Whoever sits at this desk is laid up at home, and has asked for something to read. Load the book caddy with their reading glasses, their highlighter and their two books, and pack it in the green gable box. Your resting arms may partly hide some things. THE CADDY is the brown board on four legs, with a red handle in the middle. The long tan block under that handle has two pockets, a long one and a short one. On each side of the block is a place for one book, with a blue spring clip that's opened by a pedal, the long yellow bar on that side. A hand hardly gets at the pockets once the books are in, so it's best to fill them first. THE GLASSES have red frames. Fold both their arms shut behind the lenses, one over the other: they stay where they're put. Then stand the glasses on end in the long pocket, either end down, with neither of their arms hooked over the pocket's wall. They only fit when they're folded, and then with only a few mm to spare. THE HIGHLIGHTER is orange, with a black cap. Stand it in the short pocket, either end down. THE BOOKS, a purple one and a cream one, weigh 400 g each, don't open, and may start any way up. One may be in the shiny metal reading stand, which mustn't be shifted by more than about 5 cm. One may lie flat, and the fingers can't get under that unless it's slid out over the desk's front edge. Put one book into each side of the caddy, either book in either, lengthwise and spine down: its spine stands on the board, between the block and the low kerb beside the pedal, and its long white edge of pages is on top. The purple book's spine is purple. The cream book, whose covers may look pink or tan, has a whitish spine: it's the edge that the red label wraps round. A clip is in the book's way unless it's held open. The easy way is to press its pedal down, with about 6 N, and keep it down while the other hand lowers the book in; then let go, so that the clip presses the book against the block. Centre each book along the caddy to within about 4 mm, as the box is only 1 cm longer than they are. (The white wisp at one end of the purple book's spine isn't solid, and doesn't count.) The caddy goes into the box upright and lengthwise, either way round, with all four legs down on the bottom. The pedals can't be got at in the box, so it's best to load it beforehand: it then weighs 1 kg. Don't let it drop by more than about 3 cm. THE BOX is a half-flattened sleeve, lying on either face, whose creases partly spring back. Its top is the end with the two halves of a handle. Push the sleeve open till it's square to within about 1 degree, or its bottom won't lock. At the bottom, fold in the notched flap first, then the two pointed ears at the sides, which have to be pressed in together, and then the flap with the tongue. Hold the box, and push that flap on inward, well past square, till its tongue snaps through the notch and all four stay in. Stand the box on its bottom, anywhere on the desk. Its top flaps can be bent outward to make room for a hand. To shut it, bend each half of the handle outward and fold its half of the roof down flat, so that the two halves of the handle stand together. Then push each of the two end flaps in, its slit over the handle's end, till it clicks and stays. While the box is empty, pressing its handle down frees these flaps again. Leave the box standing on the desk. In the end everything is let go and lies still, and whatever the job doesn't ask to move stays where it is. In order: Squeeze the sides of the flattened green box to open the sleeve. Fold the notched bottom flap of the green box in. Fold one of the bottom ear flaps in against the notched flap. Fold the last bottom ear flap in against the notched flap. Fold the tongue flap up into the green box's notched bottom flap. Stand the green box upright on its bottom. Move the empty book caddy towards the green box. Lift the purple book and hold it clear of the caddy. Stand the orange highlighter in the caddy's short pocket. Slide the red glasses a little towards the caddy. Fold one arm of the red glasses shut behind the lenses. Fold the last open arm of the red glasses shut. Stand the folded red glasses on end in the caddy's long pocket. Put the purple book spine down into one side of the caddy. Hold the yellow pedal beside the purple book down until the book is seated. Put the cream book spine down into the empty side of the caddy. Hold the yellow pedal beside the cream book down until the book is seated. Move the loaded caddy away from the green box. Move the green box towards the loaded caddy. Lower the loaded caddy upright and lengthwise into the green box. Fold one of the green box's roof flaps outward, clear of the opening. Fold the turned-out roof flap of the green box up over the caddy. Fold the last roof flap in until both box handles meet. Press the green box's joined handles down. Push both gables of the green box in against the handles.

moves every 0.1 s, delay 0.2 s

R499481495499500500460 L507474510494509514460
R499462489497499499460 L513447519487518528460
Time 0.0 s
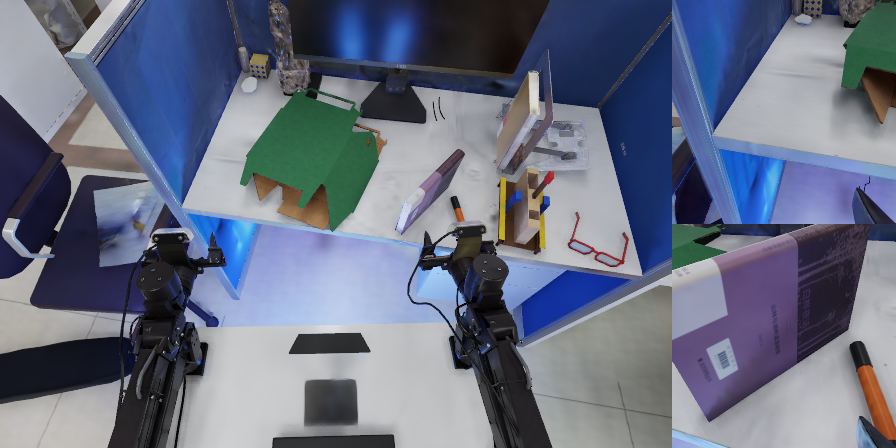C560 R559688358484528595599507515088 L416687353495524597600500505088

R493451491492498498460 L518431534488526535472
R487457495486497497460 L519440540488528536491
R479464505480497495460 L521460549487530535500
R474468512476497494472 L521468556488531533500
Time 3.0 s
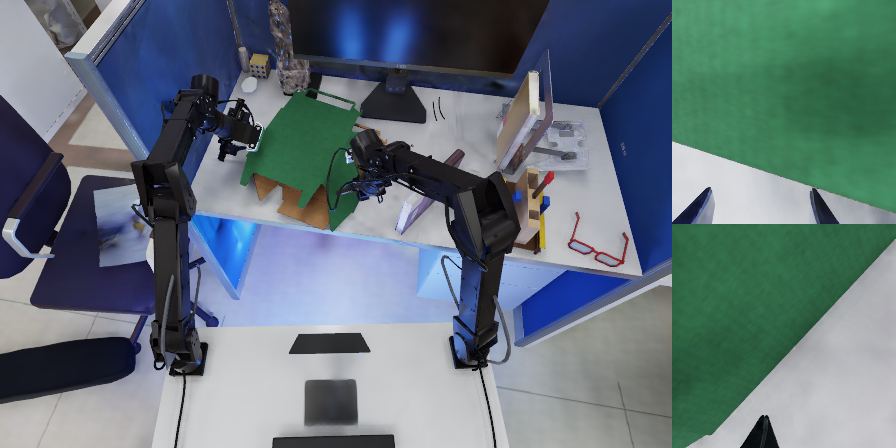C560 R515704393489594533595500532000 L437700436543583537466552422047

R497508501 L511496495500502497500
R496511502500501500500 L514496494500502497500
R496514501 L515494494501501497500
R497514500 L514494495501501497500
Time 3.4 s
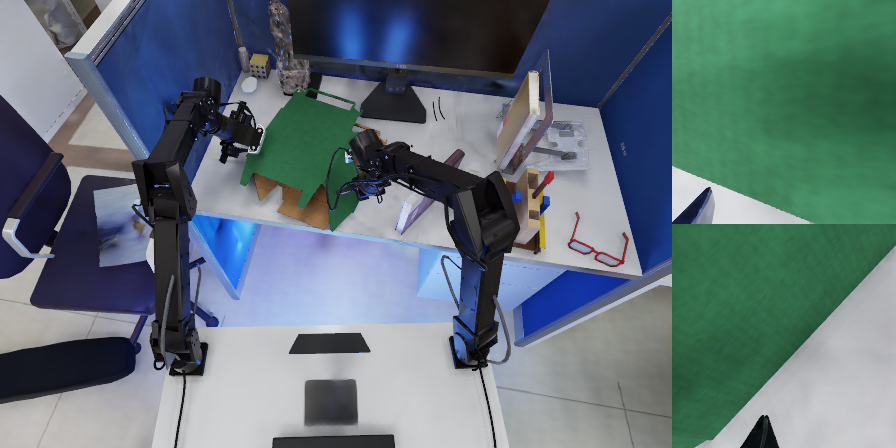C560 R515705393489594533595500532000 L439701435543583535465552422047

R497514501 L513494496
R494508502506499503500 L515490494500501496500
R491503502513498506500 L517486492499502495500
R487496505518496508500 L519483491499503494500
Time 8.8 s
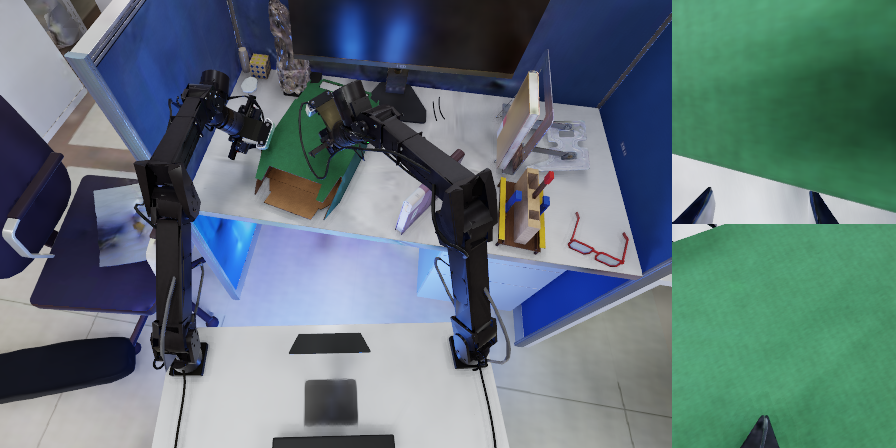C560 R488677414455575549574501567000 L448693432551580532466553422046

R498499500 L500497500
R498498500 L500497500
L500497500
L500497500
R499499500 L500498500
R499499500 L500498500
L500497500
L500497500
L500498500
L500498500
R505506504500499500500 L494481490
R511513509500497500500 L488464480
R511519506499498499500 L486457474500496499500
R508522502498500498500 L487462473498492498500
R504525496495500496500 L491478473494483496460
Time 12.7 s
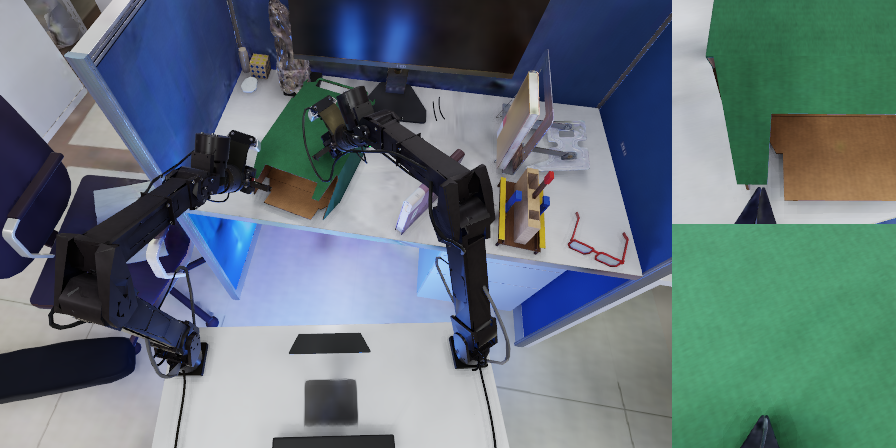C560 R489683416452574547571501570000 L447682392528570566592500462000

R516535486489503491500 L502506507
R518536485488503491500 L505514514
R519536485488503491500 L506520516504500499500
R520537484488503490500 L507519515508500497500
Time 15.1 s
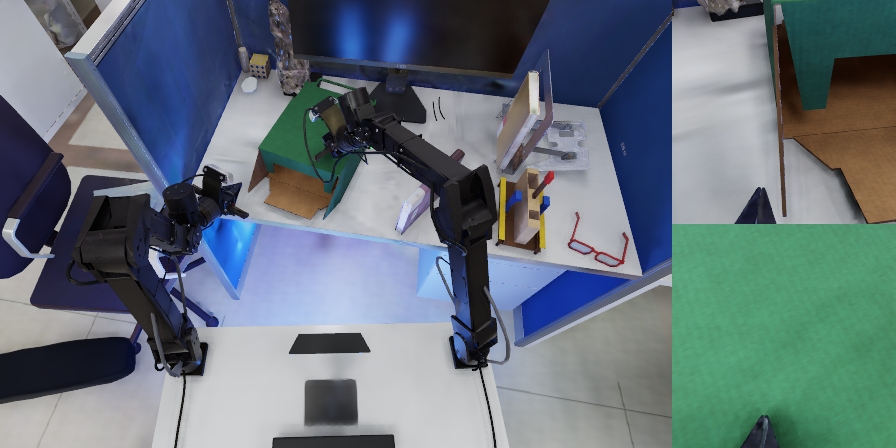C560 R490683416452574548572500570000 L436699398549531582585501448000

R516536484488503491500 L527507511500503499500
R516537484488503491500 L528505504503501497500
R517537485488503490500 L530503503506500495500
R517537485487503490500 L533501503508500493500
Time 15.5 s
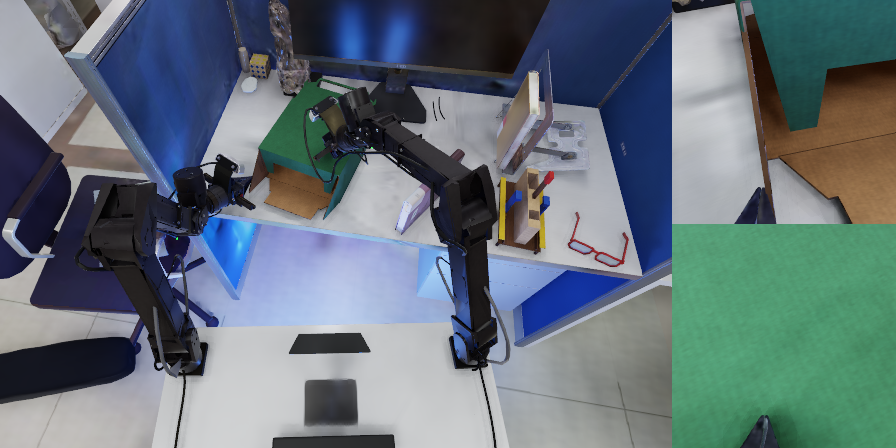C560 R490683416452573548571501570000 L443701404555535576581500442000

R517536485487503490500 L532498508508500493500
R517536485488503490500 L530497513508500493500
R517537485488503491500 L518497510505500496500
R517537485488503491500 L509497504503500498500
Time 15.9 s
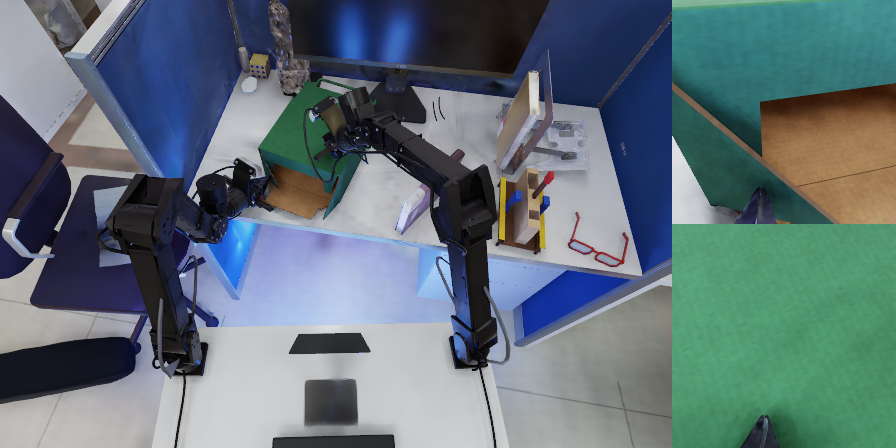C560 R490683416453574548572501570000 L454703406556524579581500442000

R517536485488503491500 L502497478
R516536485488502490500 L501498454
R516537485488502490500 L504497443501500499500
R517537485488503491500 L506495446501498499500
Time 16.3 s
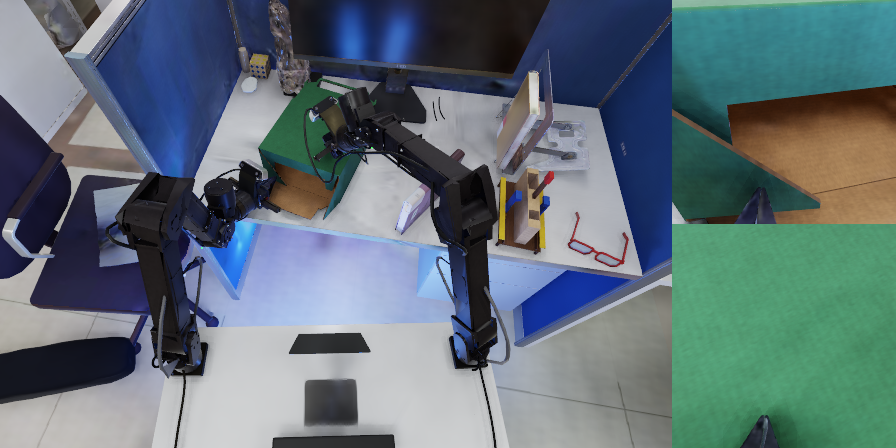C560 R490683416452574548572501570000 L457703402556522580582500442000

R517536485488503491500 L522495456499492500500
R516536485487503491500 L537495466497486501500
R516536485487503491500 L548497472494480502500
R516537484488502491500 L549501476492476503500
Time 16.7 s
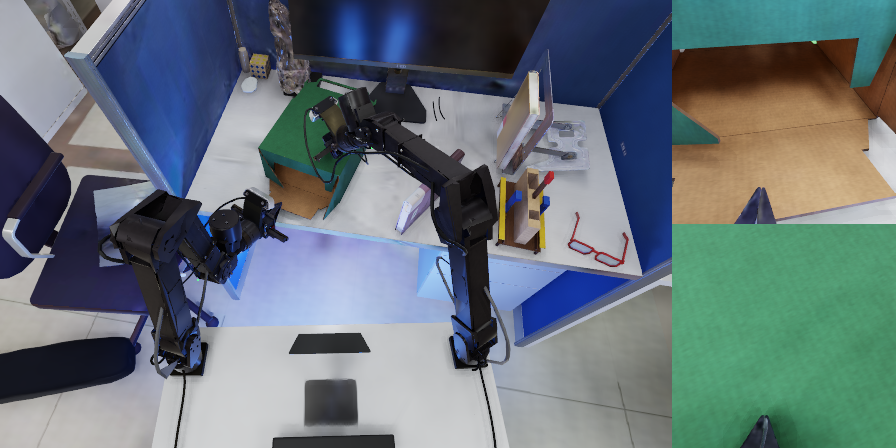C560 R490683416452574548572501570000 L465701382553522582584499446000

R516537484488502491500 L549504478490475503500
R516536485488503491500 L547505478490475504500
R516536485487503491500 L536507490492480504500
R516536485487503490500 L524509501494485505500
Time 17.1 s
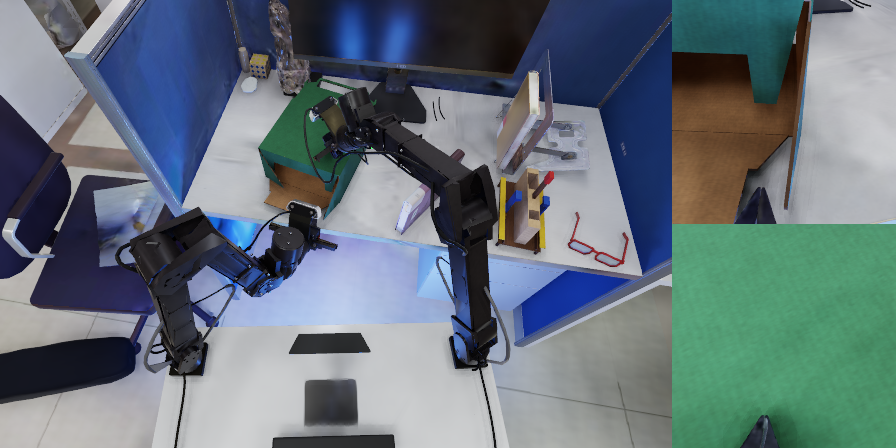C560 R490683416452573548572500570000 L488699374532530590594497467000

R516537484487502490500 L510507519497490504500
R516537485488502491500 L504505527499495502500
R517536485488503491500 L492505528502498501500
R516536485488503491500 L485505524505500501500
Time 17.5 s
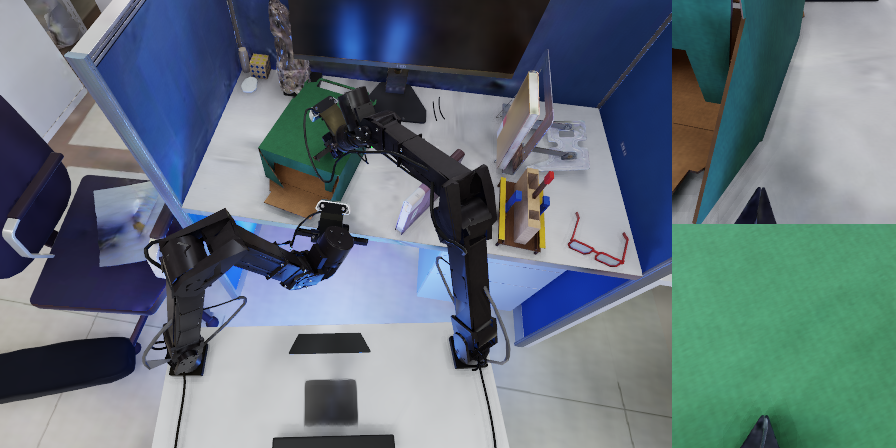C560 R490683416453574548572501570000 L498700376516535592599498483000

R516536485488503491500 L483503524508501500500
R516536485488503491500 L483501527510501499500
R516536485488502491500 L486499530510501499500
R516537485488502491500 L491498531510500499500
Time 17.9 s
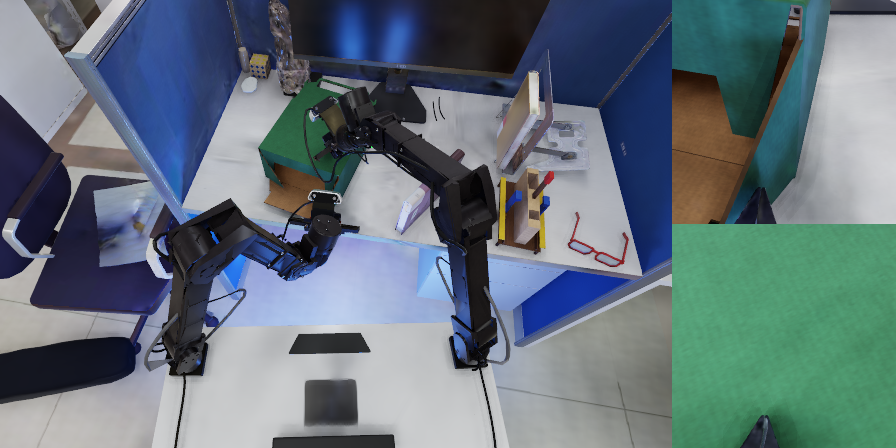C560 R490683416453574548572501570000 L493702386516530594599499484000

R516537485488503491500 L496498520506500500500
R516536485488503491500 L499497508503500500500
R516536485488503491500 L488498486501501501500
R516537485488503490500 L477498470500502501500
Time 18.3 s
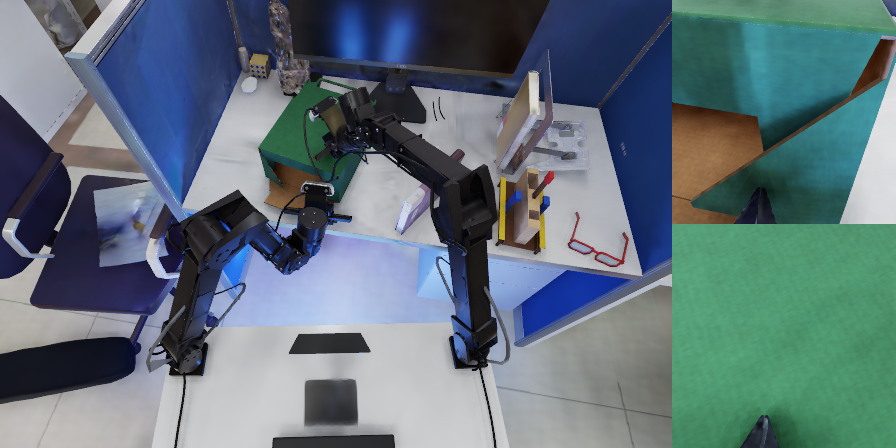C560 R490683416452574548571501570000 L489702394517521596599499483000

R517537485488502490500 L471497462499503501500
R517536485488503490500 L472496462498504500500
R517537485488503491500 L466499473495508501500
R517537485487503491500 L461501483493512502500
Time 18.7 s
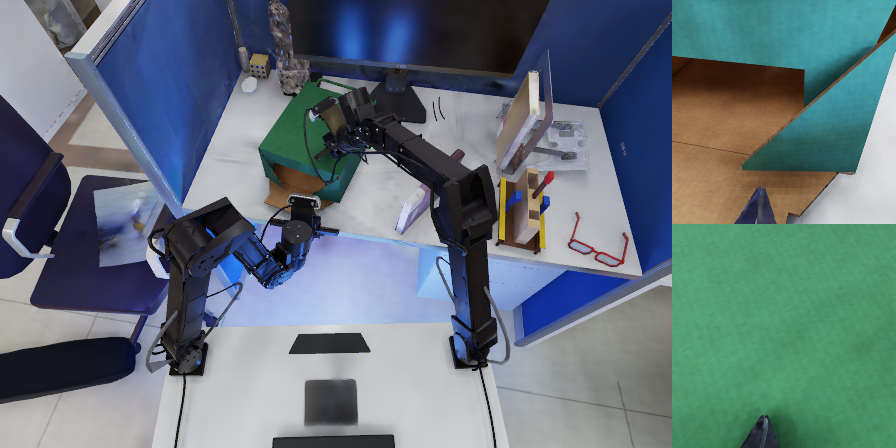C560 R490683416452574548571501570000 L480702383518523596598500481000

R517536485487503491500 L462507493492514504500
R516536484488503490500 L468513495491515505500
R516537484488502490500 L483522496493511504500
R517537485488503490500 L495528497496507503500
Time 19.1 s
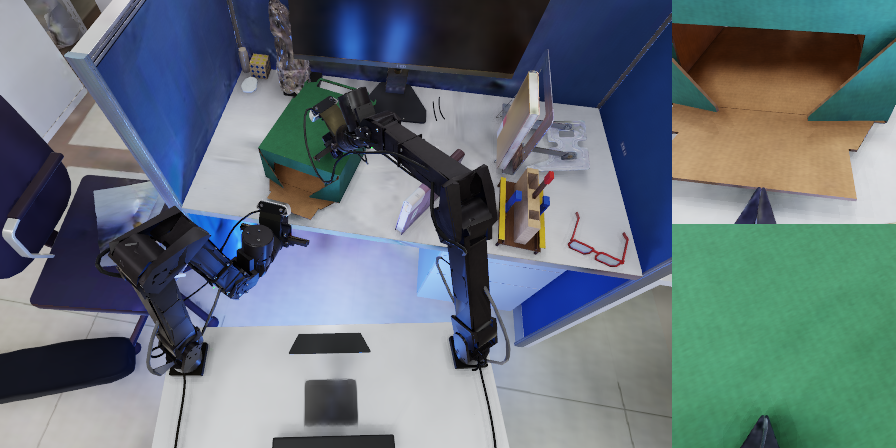C560 R490683416452574548571501570000 L465702377529531591595499470000

R517537485488503491500 L501519498499504502500
R517536485488503491500 L501504500
R517536485487503490500 L501498501
R517537485487503490500
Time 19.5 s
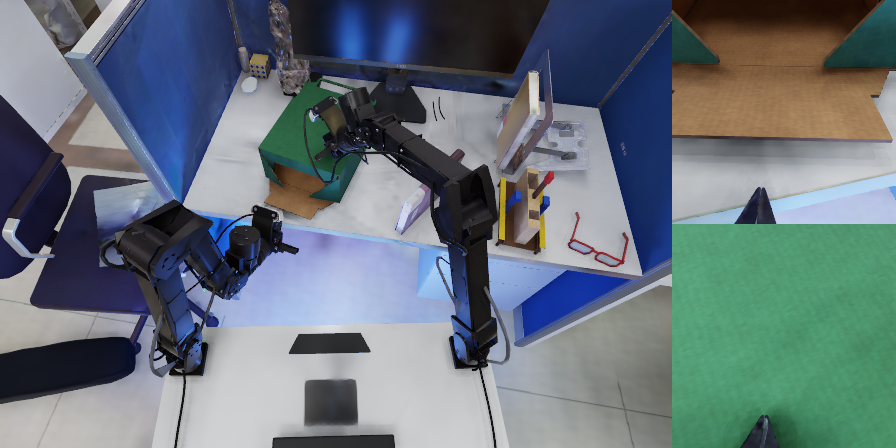C560 R490683416452574548571501570000 L462710376535537586593499463000

R517537485488503491500
R517536485488503491500 L500502499
R516536485488503491500
R516537485488502490500
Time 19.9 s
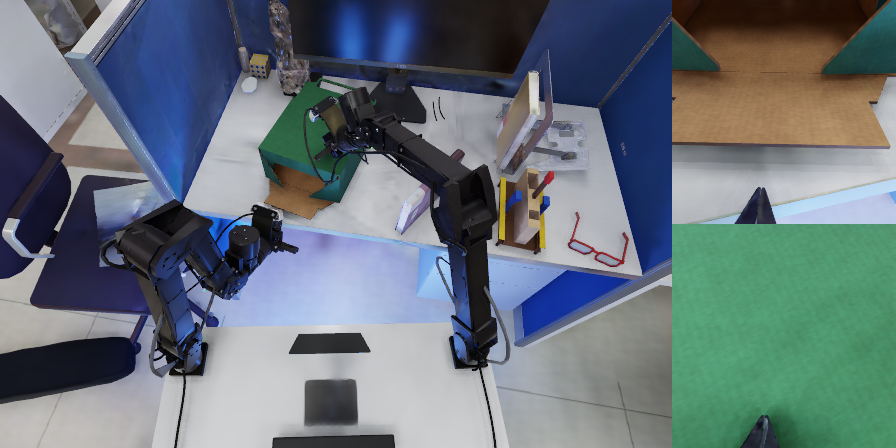C560 R490683416452574548571501570000 L462709376535536586593499463000

R516537485488502490500
R517536484487503491500 L503504504
R518536484487503491500 L506506509
R517537484487503491500 L508504515
R517537484488503490500 L509501517
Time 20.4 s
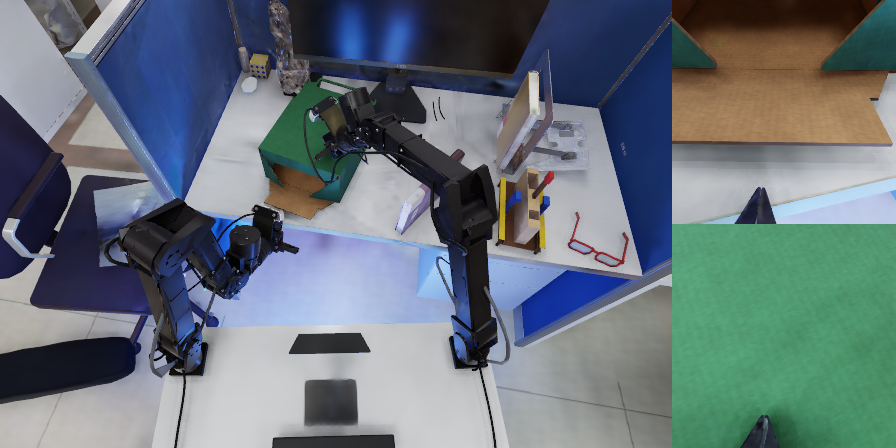C560 R490683416452574548571501570000 L463711377535537586593500462000

R517536484488502490500 L509501519
R518537484488503490500 L509503519
R518537484487503491500 L508488516504501499500
R518537484487503491500 L507472513508501496500
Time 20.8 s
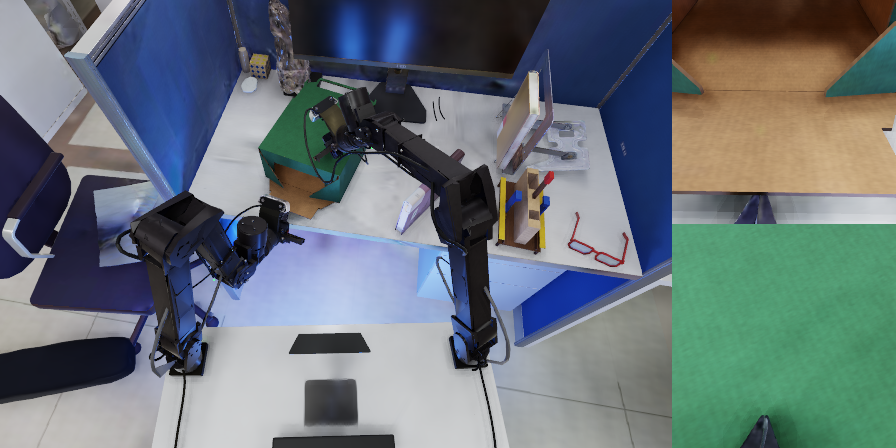C560 R490683416452573548571500570000 L466711384535536587593500462000

R517537484487503490500 L509465518512501494500
R517537484487503490500 L511463524515500493500
R517537484487503490500 L513470528515500493500
R517536484488502491500 L516471532516500493500
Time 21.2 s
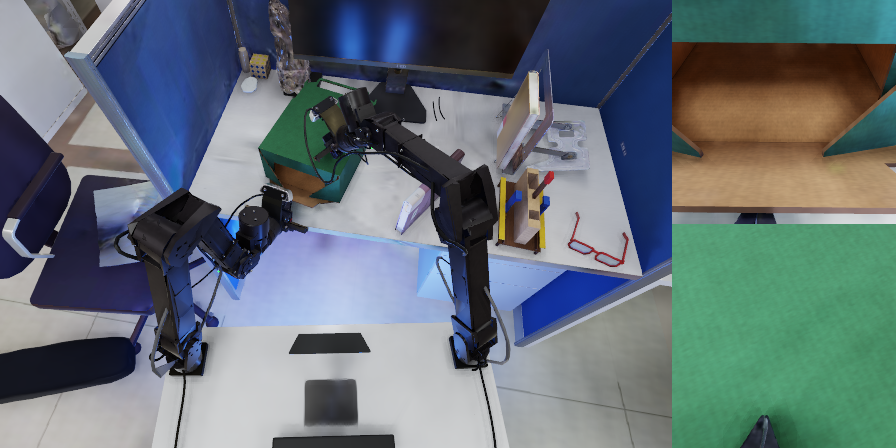C560 R490683416452574548572500570000 L468704390537527589592500462000

R517536484488502491500 L515477531514500494500
R516537484487502491500 L513483528511500495500
R516537484487502491500 L511488524509501495500
R516536484487502491500 L510491521507501496500
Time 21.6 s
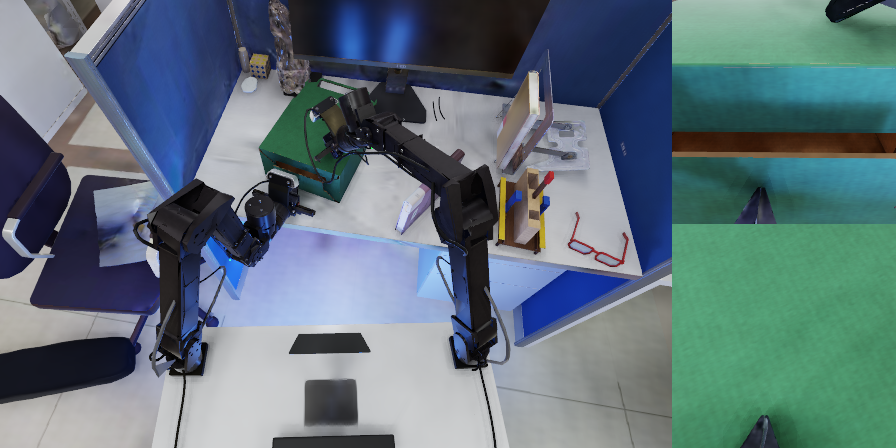C560 R490683416453574548572500570000 L473698401538512592592500462000

R515536484487502491500 L510493519506500497500
R513536483487502491500 L510495519504500498500
R511537482487501492500 L509496519504500498500
R510536481487500493500 L509498520504500499500
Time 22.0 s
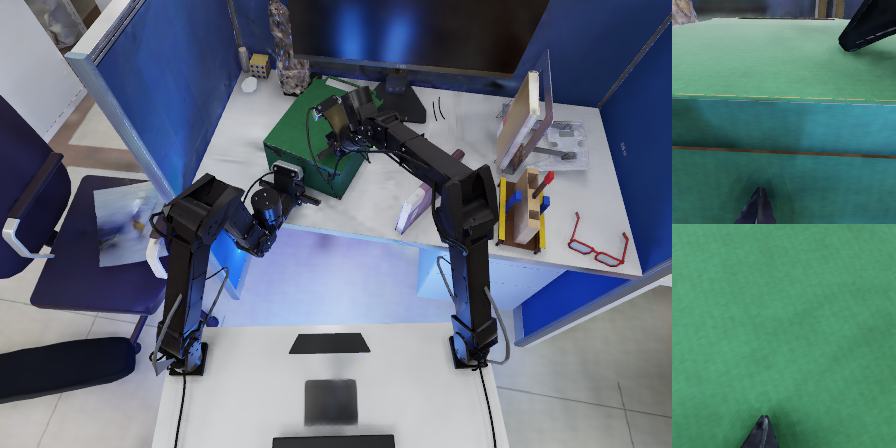C560 R492683417455574550573499568000 L476697409538503592592500462000

R510536481487500493500 L506496513503500499500
R510537481487501493500 L503495506
R510536481487501493500 L494497488
R510536481487500492500 L488498475
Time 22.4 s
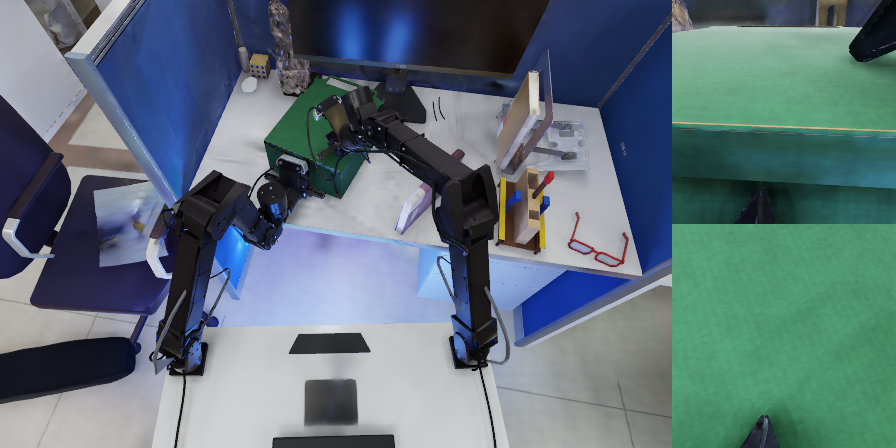C560 R492683417455574550573499568000 L479697414539500592592500461000

R510537481487500492500 L489497477
R510537481487500492500 L490493476500500500500
R510536481487501492500 L487493471498500501500
R510536481487501492500 L490493478
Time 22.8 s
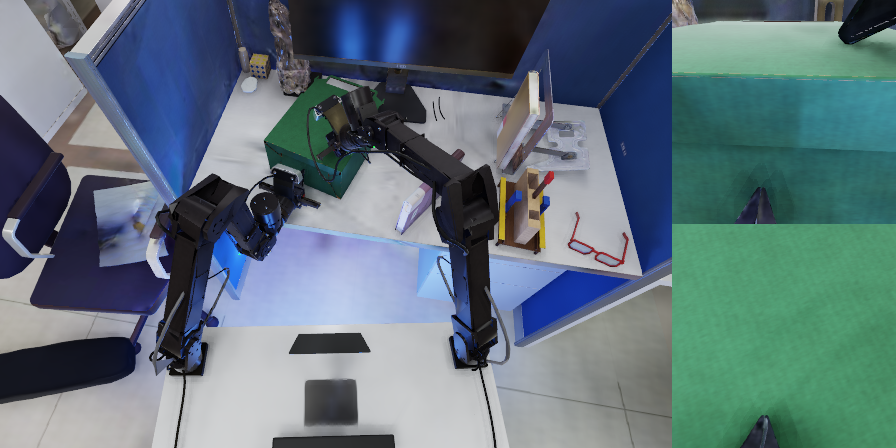C560 R492683417455574550573499568000 L475698406539501592592500461000

R510537481487501492500 L491493481496499501500
R510537481487500492500 L490494480493499503500
R510537481487500492500 L491494481492499503500
R510536481487501492500 L493499486492499503500
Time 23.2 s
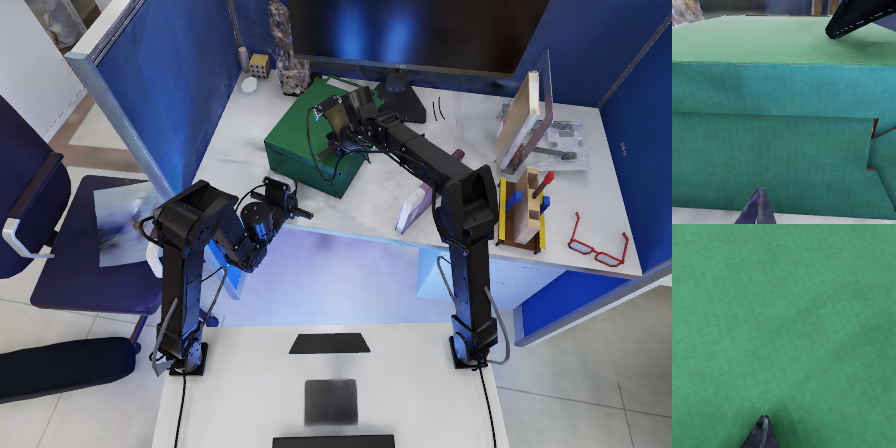C560 R492683417455574550573499568000 L471695397539506592592501461000

R510536481487501493500 L494501488493499503500
R510537481487500492500 L495501489494500502500
R510537481487500492500 L496501491494500502500
R510536481487501492500 L497501492495500502500
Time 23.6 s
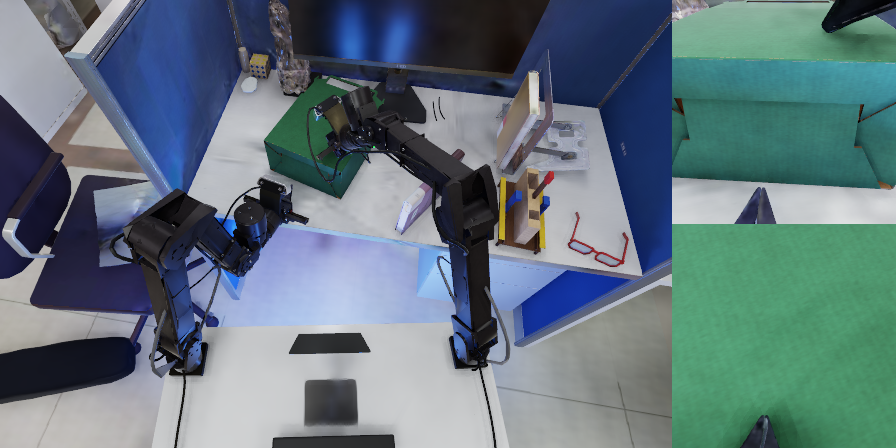C560 R492683417455574550573499568000 L469694391538515591592501461000

R510536481487501492500 L497501492495500501500
R510536481487501492500 L497500492496499501500
R510537481487500492500 L497500493496499501500
R510537481487500492500 L498500496497499501500
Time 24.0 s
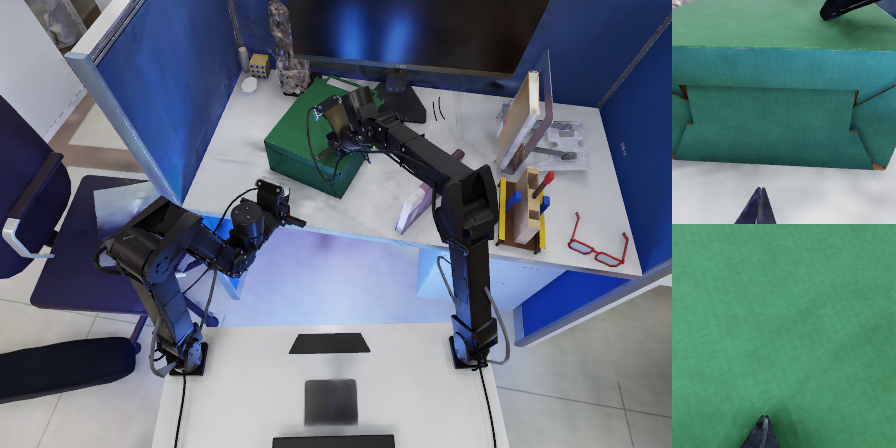C560 R492683417455574550573499568000 L468693388538520590592501461000

R510536481487501492500 L498501498
R510537481487501492500
R510537481487500492500
R510536481487500492500
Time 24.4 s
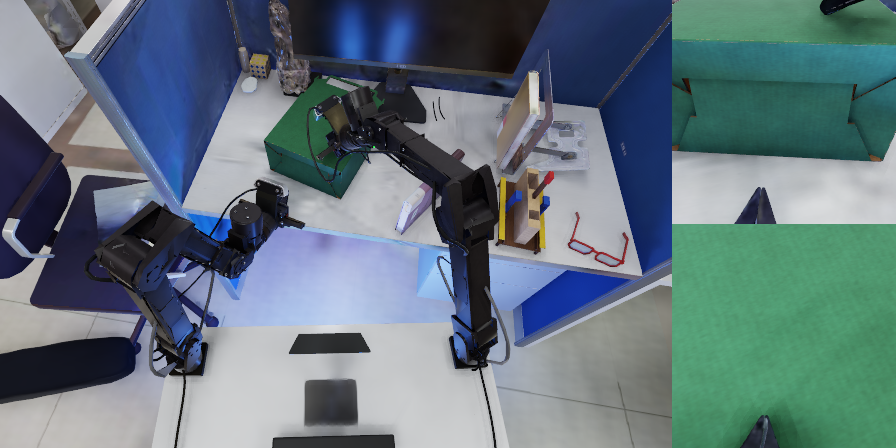C560 R492683417455574550573499568000 L467693387538523590592501461000

R510536481487501493500
R510536481487501492500
R510536481487500492500
R510537481487500492500
R513497492493502497500 L482500518500505498500
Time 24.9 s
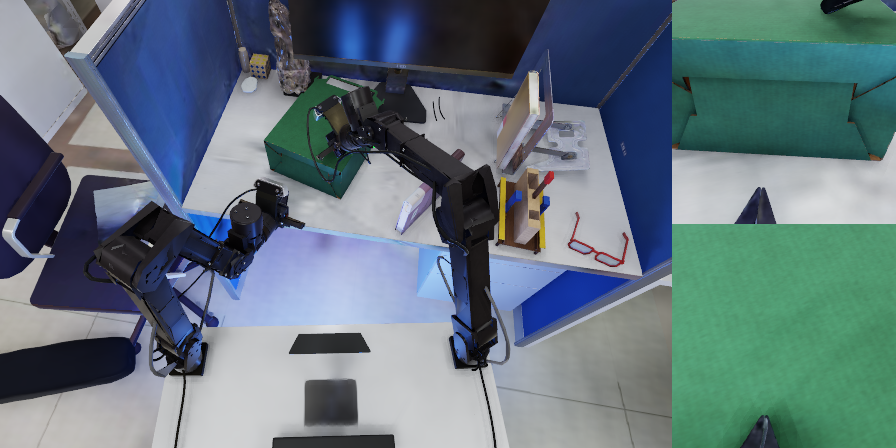C560 R492683417455574550573499568000 L467693387537523590592500462000

R515457504499503502500 L465501537501510497500
R530455495500500502500 L464490548503516496500
R540462485502496502500 L477478546504521496500
R546492479499492500500 L489464544504524495500
R545512484499490500500 L494461542503524496500
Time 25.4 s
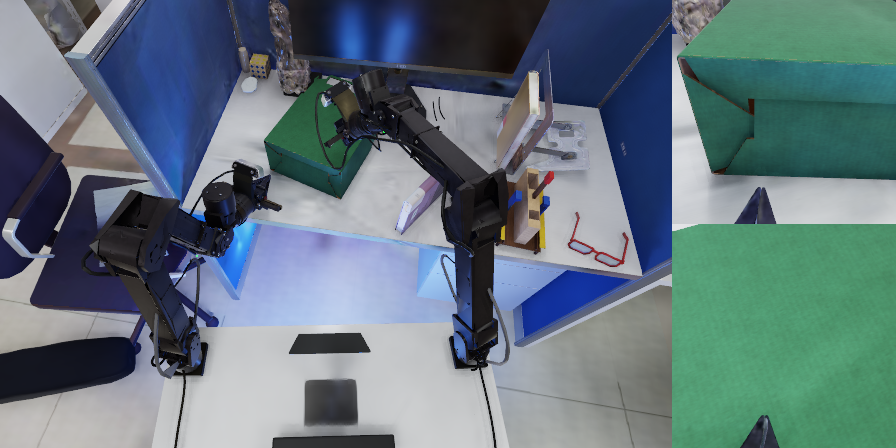C560 R499671416454574550574500568000 L454691401547519586588496453000

R535533498500490500500 L499465541502524496500
R527542511502491501500 L500473539502523496500
R518549519503492502500 L503492536502521497500
R515553522503493502500 L505504535503520497500
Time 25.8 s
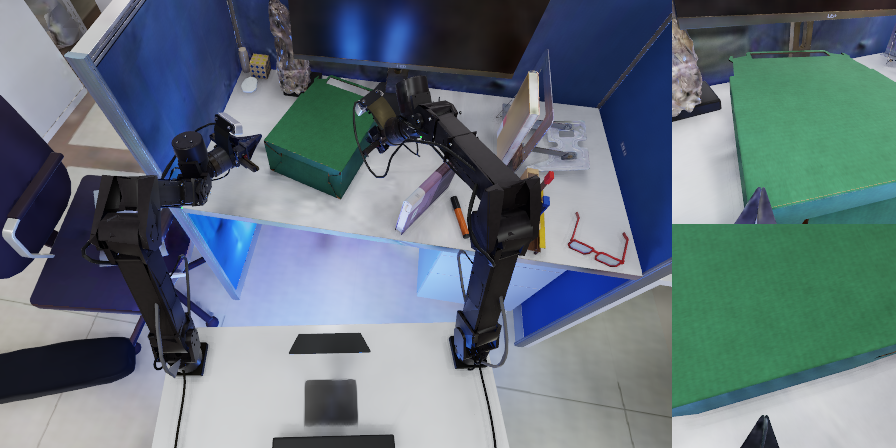C560 R516676413449574544567501574000 L450675420570510571571494430000

R511547521503494502500 L509522531503518498500
R510541519503495502500 L510532528503516498500
R505523511502496501500 L511535524503513499500
R501509504 L510533523504512499500
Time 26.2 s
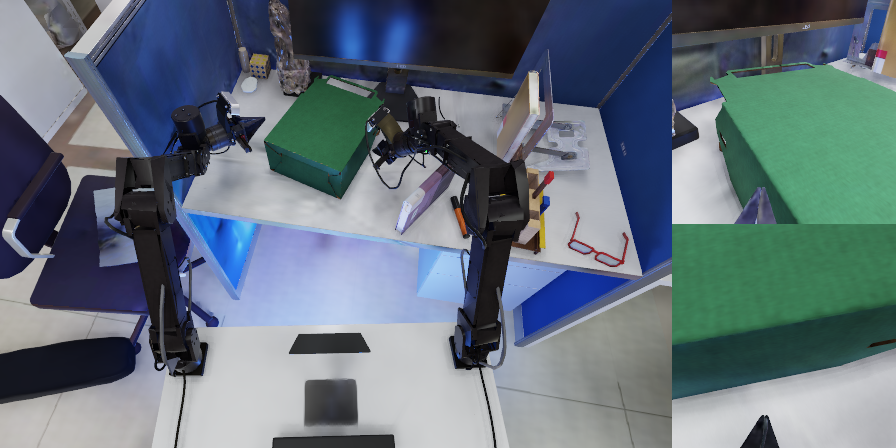C560 R522695421445572542561501579000 L451679435584505553554495416000

L510528521504512499500
L510528519503511499500
L509528517502510499500
L508526516502510499500
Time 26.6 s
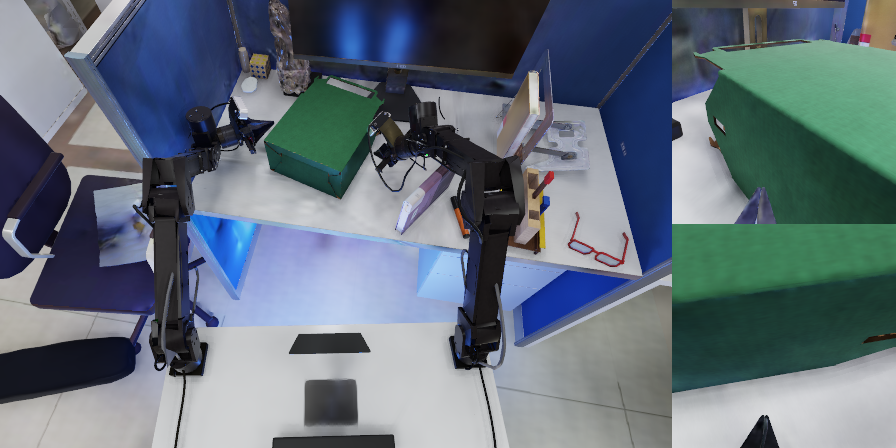C560 R523699423444571542560500580000 L454692445591501541541498409000

L505516508500507500500
L502507500499504500500
L501498498
L501498499
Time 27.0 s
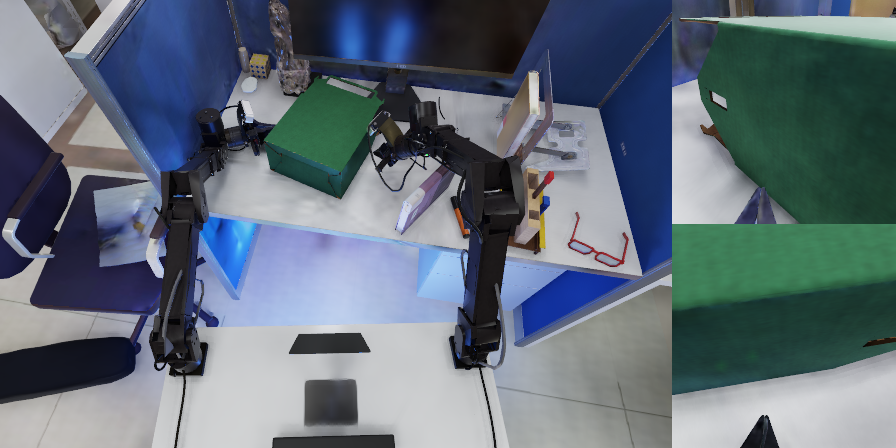C560 R523699423443571542559500581000 L457700450594500533533499406000

hold
hold
hold
hold
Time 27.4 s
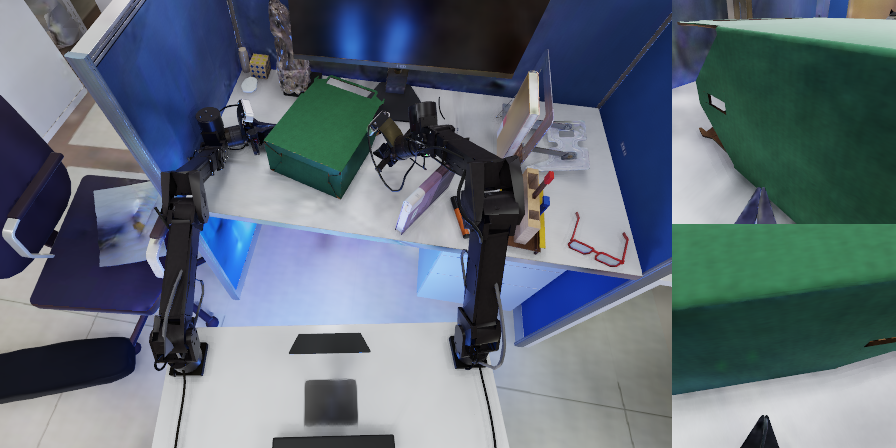C560 R523699423443571542559500581000 L457700450595500532532499405000

R493501503 L507498494
R486501507 L514496490
R485501507 L516494490
R489501507 L514489494503500500500
R492498505500501501500 L510491494503501500500
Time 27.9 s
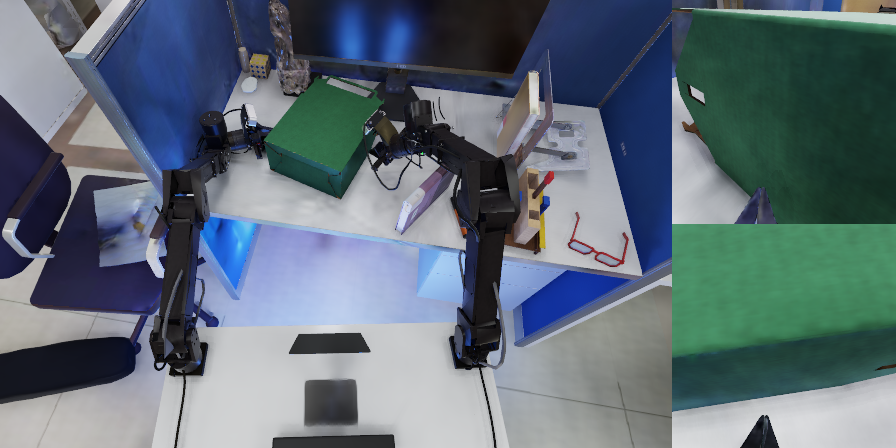C560 R519699424442570541558500582000 L460702447595500530530497405000

R490496502500500503500 L510495492502503500500
R487494501501498504500 L513495489501507500500
R484492500502496505500 L516495486501509500500
R484491500503496505500 L515495486501509500500
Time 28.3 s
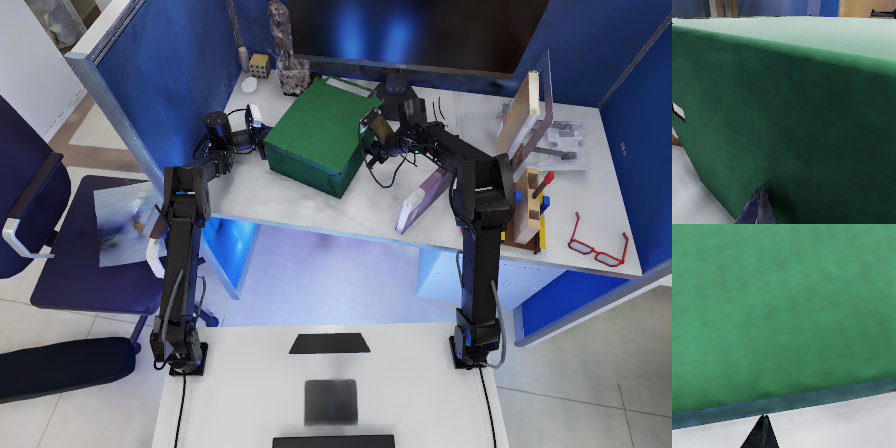C560 R517699425442571541559501581000 L462700446595500531531499405000

R484492500503496505500 L515495486501508499500
R484489498503496504500 L514493484501508499500
R484486495503496504500 L514490482501508499500
R483480490503495505500 L513483477502508500500
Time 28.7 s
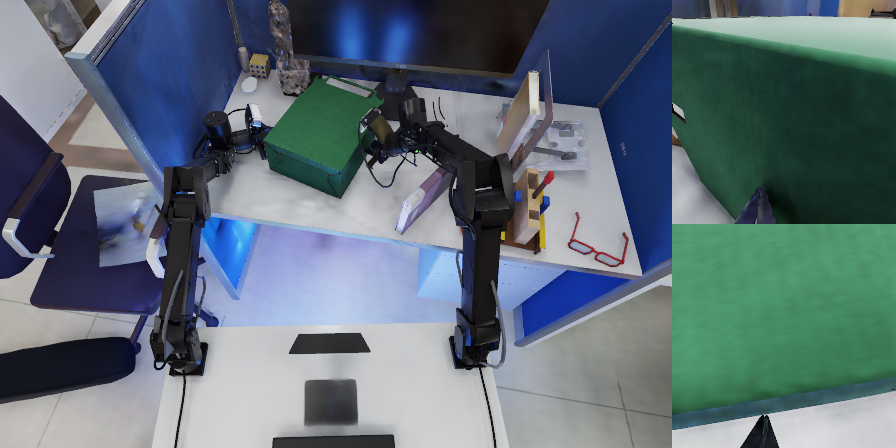C560 R517699426442571541559502581000 L462700446595500531531499405000

R482474487504495506500 L511477473503508501500
R481467485506492506500 L509469470507506502500
R479464483508489507500 L507467468510505504500
R479462483513483506500 L505466468516503506500
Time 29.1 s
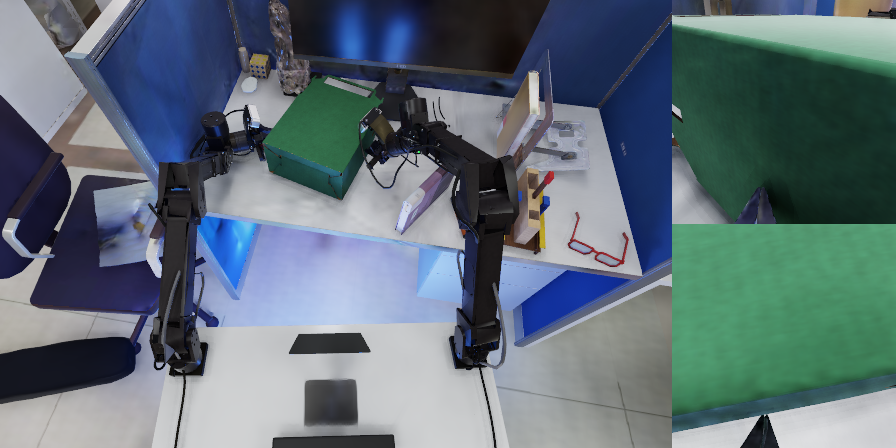C560 R517696423442570541559501581000 L462697442595501531531499405000

R478460483516479506500 L504467469521501508500
R477460485521475505500 L504469471528501512500
R478460486525472505500 L505470473532501515500
R479462492529470505500 L505473477536501518500
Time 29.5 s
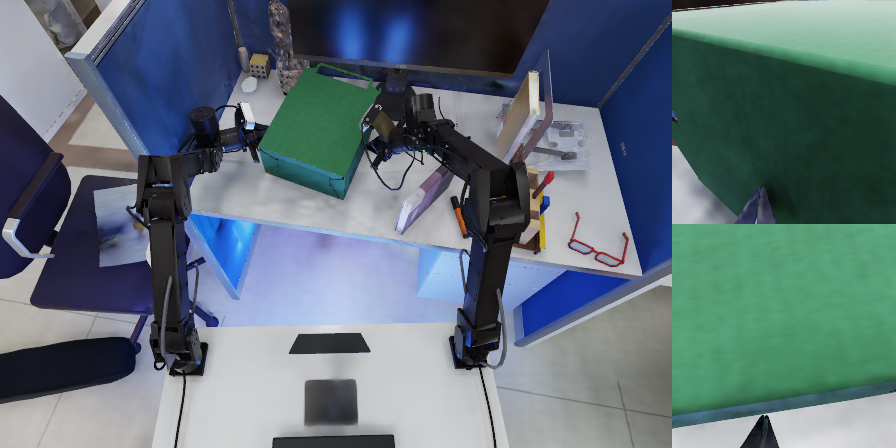C560 R515686419436565541547491588000 L459685433593504536535520408000

R481464496532469505500 L505477479539501520500
R482469499535468505500 L506483479542502524500
R482473500537468504500 L506487480543503526500
R482482501537470505500 L508494480544505529500
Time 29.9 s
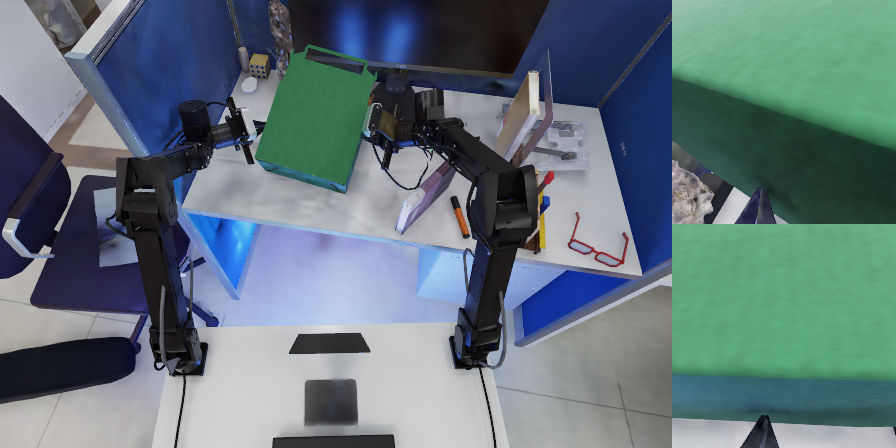C560 R514677418423551538520463591000 L456676429588512546528565429000

R483487502537472505500 L509500481544506531500
R483489503536475503500 L510500483543508530500
R483489503535478501500 L510497486543511529500
R483489504534483498500 L510494489541513526500
